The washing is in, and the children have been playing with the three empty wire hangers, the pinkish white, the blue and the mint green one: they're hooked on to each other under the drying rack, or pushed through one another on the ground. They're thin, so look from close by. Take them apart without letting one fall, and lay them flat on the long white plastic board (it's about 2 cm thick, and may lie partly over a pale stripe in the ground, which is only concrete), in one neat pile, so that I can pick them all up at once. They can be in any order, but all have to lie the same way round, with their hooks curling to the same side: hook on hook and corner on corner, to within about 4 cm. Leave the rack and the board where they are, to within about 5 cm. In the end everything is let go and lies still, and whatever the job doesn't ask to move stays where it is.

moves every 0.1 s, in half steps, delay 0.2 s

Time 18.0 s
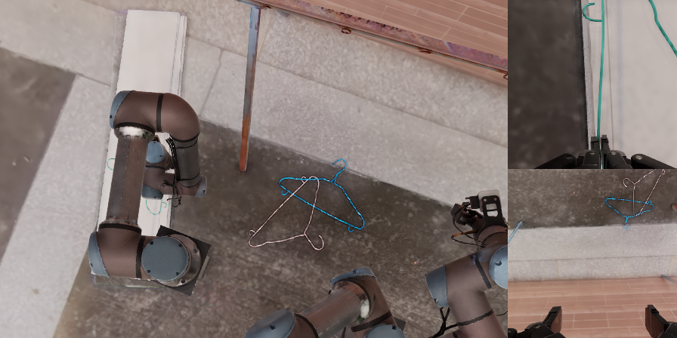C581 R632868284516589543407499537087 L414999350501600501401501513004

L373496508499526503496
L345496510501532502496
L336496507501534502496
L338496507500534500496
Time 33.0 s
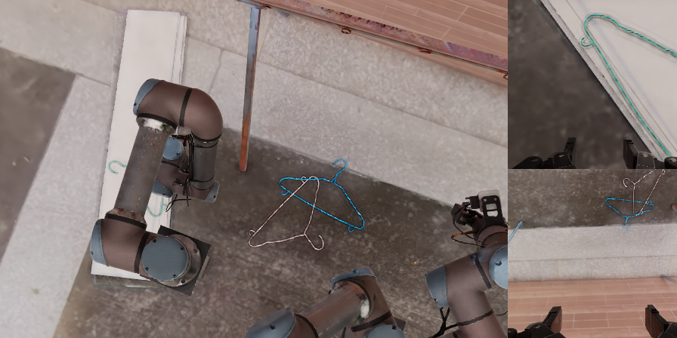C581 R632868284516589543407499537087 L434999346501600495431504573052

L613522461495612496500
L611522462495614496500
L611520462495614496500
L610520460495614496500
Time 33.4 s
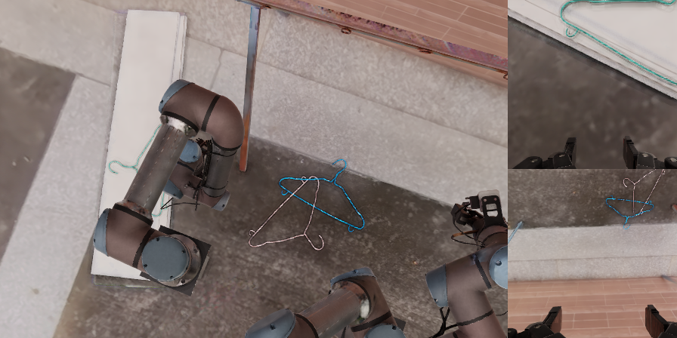C581 R632868284516589543407499537087 L448999342500600493472507596052

L610520460497612495500
L609520458497612495500
L609520458497612495500
L609518458497612495500
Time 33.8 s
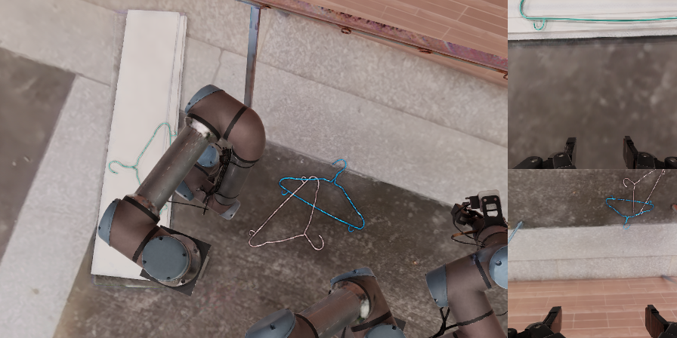C581 R632868284516589543407499537087 L461999338498600492519508598052

L608518456497612495500
L607518454497614495500
L608518452499614494500
L608516452499614494500
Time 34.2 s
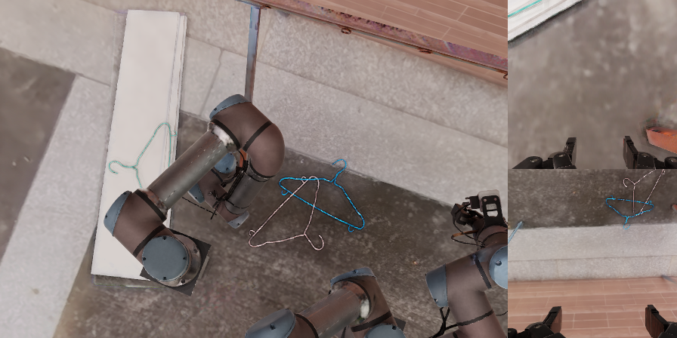C581 R632868284516589543407499537087 L475999333497600492561508579052

L610516451499612494500
L612516450501612493500
L612516447501612493500
L611516445501612493500
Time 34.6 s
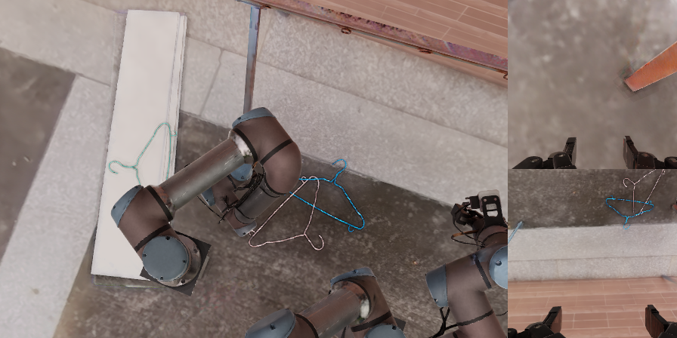C581 R632868284516589543407499537087 L488999328496600494590506542052

L613514445503612494500
L612514443503612494500
L613514440505612493500
L615514439505614493500
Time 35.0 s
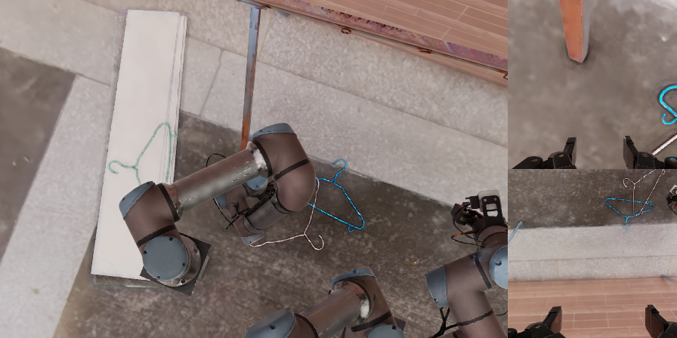C581 R632868284516589543407499537087 L502999322497600496600503497052

L607512441506606494500
L600512445508598494500
L578510454506578494500
L560508464505562497500
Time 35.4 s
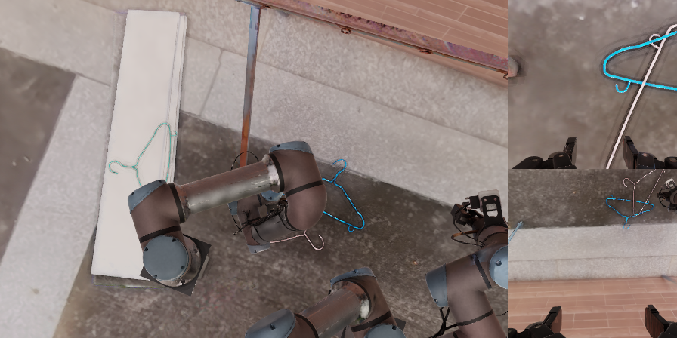C581 R632868284516589543407499537087 L516999315499600500588500453052

L539506475504540498500
L523504483502524499500
L510504490500514500500
L503504494500506500500
